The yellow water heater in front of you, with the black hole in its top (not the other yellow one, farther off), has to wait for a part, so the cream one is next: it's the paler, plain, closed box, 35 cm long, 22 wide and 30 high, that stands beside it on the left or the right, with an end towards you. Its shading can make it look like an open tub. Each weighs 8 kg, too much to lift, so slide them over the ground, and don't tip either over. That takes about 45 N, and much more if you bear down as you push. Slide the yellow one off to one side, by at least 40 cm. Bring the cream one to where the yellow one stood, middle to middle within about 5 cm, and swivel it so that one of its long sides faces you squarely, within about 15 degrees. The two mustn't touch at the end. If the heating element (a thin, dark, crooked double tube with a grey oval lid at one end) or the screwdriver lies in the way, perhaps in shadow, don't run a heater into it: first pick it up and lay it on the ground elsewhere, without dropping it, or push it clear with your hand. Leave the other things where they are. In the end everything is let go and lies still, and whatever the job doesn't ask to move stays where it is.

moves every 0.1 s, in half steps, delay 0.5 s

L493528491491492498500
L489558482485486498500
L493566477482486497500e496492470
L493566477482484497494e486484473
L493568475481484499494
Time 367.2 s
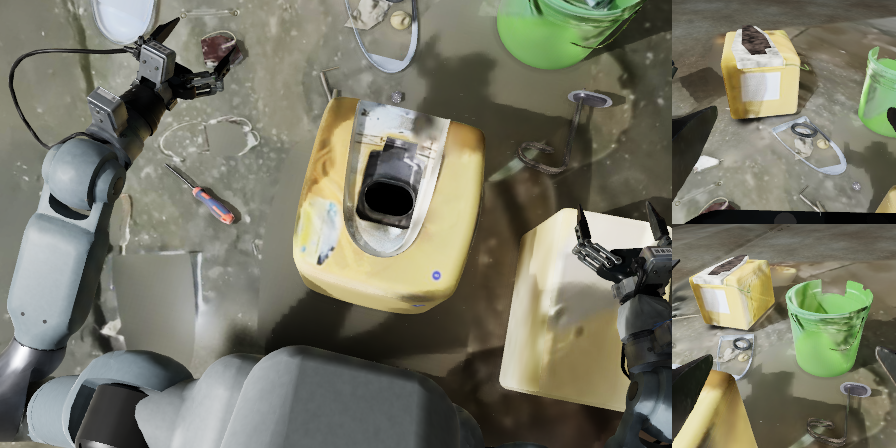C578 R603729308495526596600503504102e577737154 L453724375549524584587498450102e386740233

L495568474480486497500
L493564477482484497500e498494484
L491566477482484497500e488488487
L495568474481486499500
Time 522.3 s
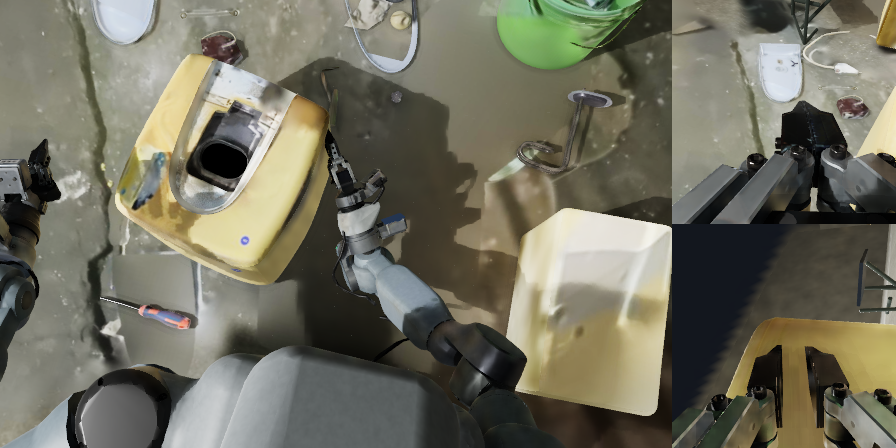C578 R495788359467459585486591539015e559758242 L380752341498542591600500502000e371680192

R440460492507488504500
R439460490507488504500
R440460492507486504500
R438460493505486505500
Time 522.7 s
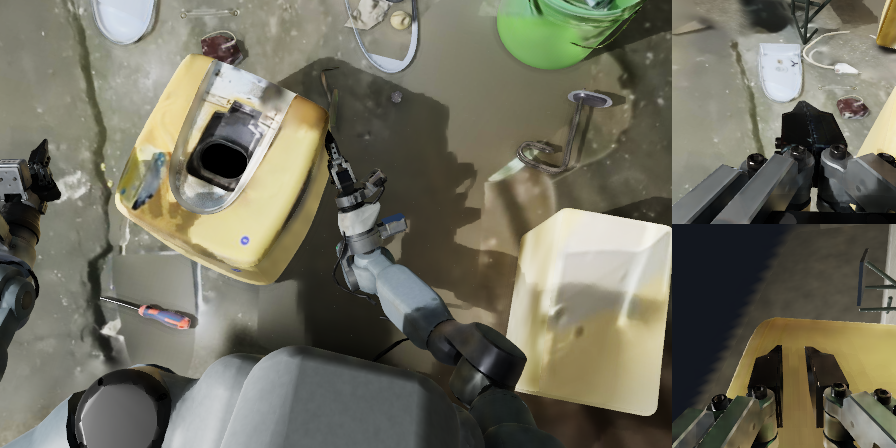C578 R495788359467459585485591538015e559757242 L380752341498542591600500502000e371680192

R438460495505486505500
R500500500500500500500
R500500500500500500500
R499496490
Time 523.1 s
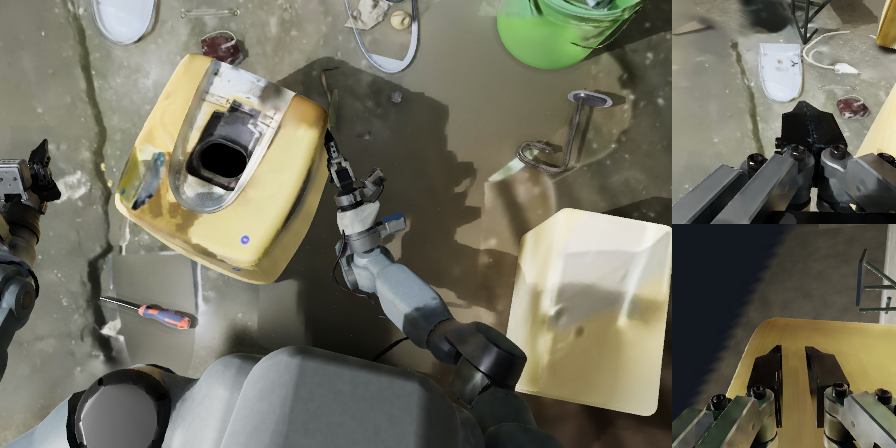C578 R494788360467459585486591538015e559757243 L380752341498542591600500502000e371680192

R500498492
R498500494e503500497
hold
hold
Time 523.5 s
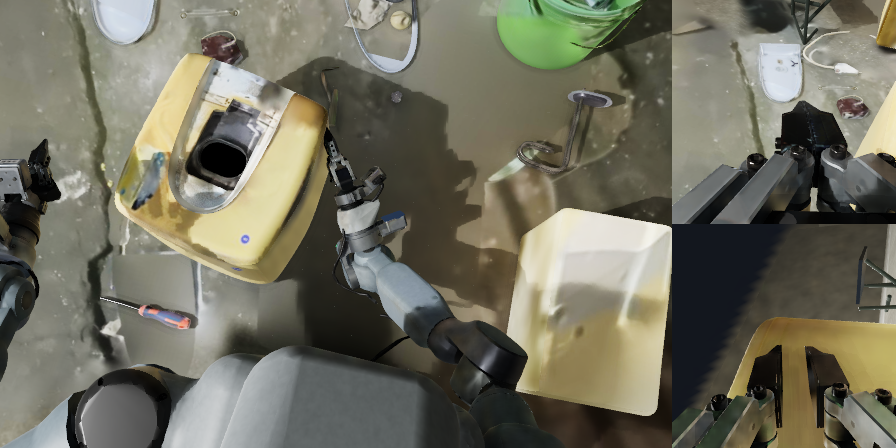C578 R494787360466459585485591538015e559757243 L380752341498542591600500502000e371680192

hold
hold
R502502508
R502506516498502501500
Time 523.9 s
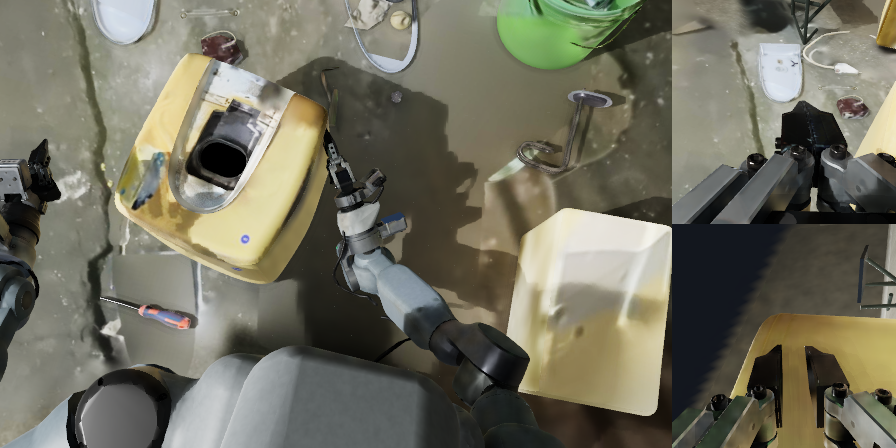C578 R494787359466459585485591538015e560757242 L380752341498542591600500502000e371680192

R482492511501498502500
R461476503503494503500
R456470498505492503500
R449466496505490503500
R446464495505490505500
R444462493505490505500
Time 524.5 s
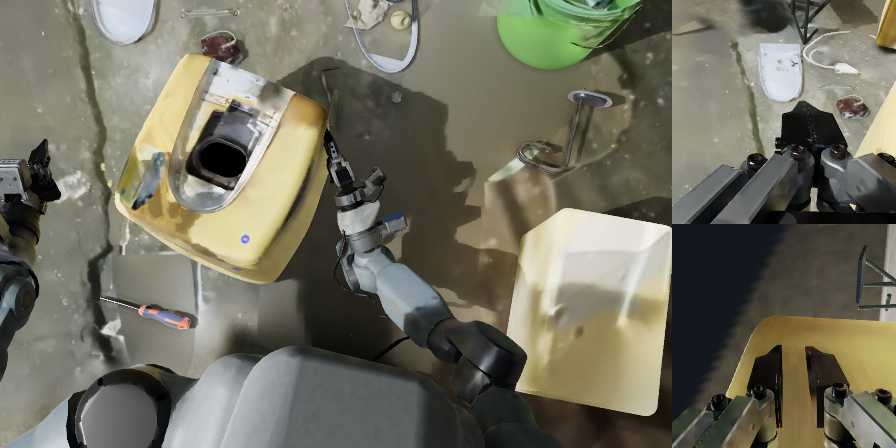C578 R494788360466459585485591538015e559757243 L380752341498542591600500502000e371680192

R442462494505488505500
R441460492508488506500
R441458490508488506500
R440458488508488506500
